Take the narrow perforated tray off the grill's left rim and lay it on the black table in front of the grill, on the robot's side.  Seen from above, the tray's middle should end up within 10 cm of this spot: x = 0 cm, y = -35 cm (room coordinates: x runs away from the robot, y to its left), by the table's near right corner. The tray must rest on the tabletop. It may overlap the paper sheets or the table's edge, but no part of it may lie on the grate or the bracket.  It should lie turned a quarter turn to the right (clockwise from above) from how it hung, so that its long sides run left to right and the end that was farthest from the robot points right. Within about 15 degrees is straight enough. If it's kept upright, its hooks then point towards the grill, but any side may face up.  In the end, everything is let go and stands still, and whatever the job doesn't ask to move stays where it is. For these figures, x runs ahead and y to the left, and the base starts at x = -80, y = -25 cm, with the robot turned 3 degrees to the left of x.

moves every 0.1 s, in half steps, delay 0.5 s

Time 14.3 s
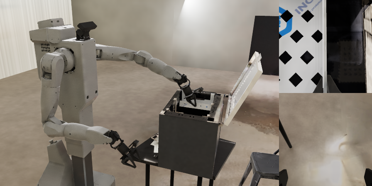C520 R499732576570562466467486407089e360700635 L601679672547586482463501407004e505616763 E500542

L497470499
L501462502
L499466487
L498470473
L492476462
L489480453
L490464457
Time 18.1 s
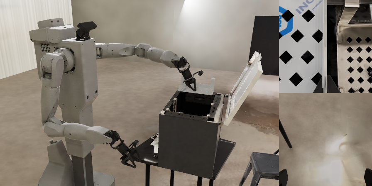C520 R499732576570562466467486407089e360700635 L593646663546586480459500409003e507601763 E500542

L427492500499526498497
L425498500500526500497
L424502503501528502497
L426502502501526502497
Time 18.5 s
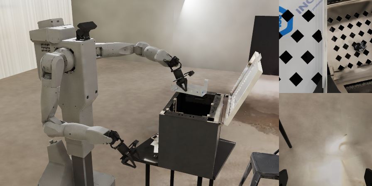C520 R499732576570562466467486407089e360700635 L580646662542586472445499417003e505600772 E500542

L423502501501526502497
L423502501501526502497e488484530
L423502501501526502497e488478530
L428496502500526500497
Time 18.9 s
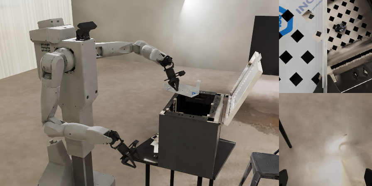C520 R499732576570562466467486407089e360700635 L565646661536586464430500429003e503599780 E500542

L427494500499526498497
L425498500500526500497
L423502501501526502497
L425500500500526500497
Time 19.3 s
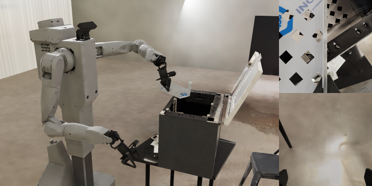C520 R499732576570562466467486407089e360700635 L548646660526587458416499445003e501597786 E500542

L425496500500526500497
L425504500500526500497
L423510501501526502497
L427510500501526502497
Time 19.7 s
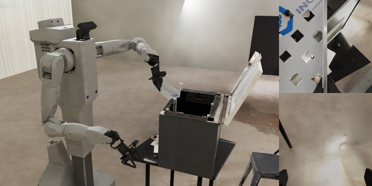C520 R499732576570562466467486407089e360700635 L533646660518587454407499462003e499594790 E500542

L430520501501526502497
L431528498500526500497
L430532501501526502497e499526503
L436544501501524502497e500536500
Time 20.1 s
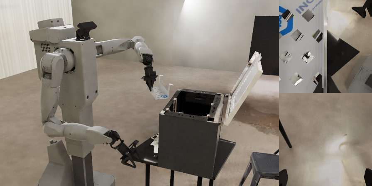C520 R499732576570562466467486407089e360700635 L519646659510587451402500481003e498592793 E500542

L442562500500522504497
L443576502502522506497
L458550501501514504497
L469546497499512503497e500544494
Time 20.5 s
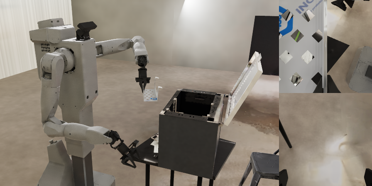C520 R499732576570562466467486407089e360700635 L505649659501587450400501499003e497592794 E500542

L474558495499514503497e498558494
L470588501501514504497
L471578507505508507497
L479564501503508507497
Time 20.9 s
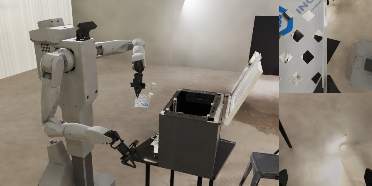C520 R499732576570562466467486407089e360700635 L496659659493587451401500514003e497598793 E500542

L493558494498508501497e493558494
L495580498501508502497e490574495
L485576506502504506497e487572499
L479586508503506507497e487564499
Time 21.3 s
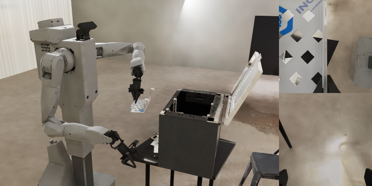C520 R499732576570562466467486407089e360700635 L492670659490587452403501523003e497605792 E500542

L485584501500506506497
L490582497500506504497
L491558499501504504497
L489560500501506504497e485554495
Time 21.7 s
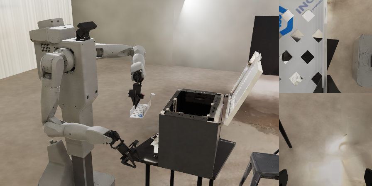C520 R499732576570562466467486407089e360700635 L493676657490586451404504527003e497611791 E500542

L490566497500508504497e479566495
L487588499500508504497e478574491
L479586508505504507497
L477576507503502507497
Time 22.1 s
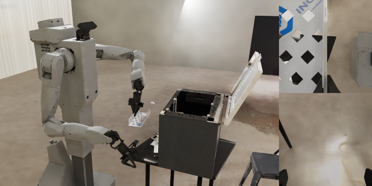C520 R499732576570562466467486407089e360700635 L491693658485587452405501531003e495622790 E500542

L486564497
L493574494499504503497e478558487
L490562502e476556492
L480572503502502506497e472558494
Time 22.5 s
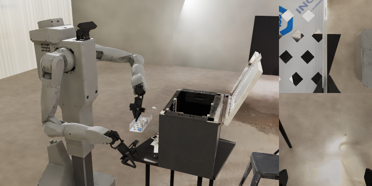C520 R499732576570562466467486407089e360700635 L493704658485587453406502535003e493630788 E500542

L477582502500500506497
L482586498
L485560499
L487558499e479544489
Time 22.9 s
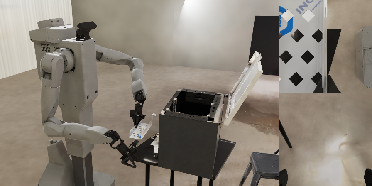C520 R499732576570562466467486407089e360700635 L494714657484587453407503536003e491636787 E500542

L488564496e474550487
L486576497
L474562505503502507497
L477546502
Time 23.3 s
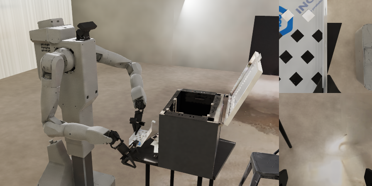C520 R499732576570562466467486407089e360700635 L493730658483587454407501536003e487646785 E500542

L489532493e483528489
L493532492e481530490
L483534500
L476528505
